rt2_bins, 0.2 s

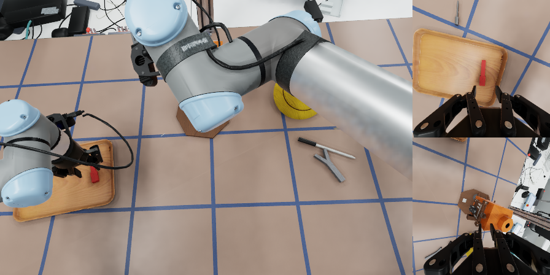R 580 19 294, 43 -9 -90, 89 21 41, 25. L 416 358 76, -2 0 -100, 37 -93 -1, 52. Camera 166 -19 798, 42 4 -91, -3 -100 -5

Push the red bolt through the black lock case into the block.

0 133 128 133 120 139 149 184 127 129 127 128 128 126 103
